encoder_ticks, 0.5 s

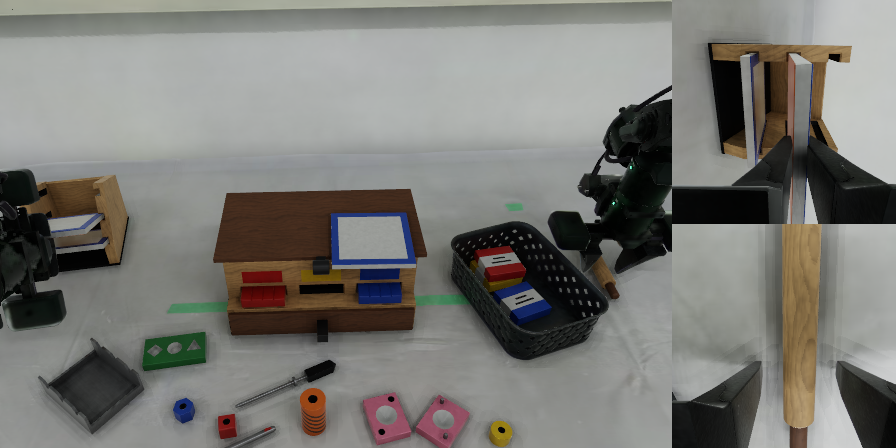R joints -10 139 96 -42 0 -6, 456 -391 17, 10 0 -100, -6 -100 0, 47. L joints 7 115 36 54 -1 -90, 454 375 113, 90 11 -42, 41 7 91, 8. Camera -105 30 561, 78 -4 -62, -5 -100 0
1935,3626,3139,1575,2046,1985,47,2125,3353,2458,2663,2040,1022,8

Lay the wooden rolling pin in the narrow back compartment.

1935,3629,3136,1583,2046,1985,9,2125,3357,2460,2665,2040,1022,0
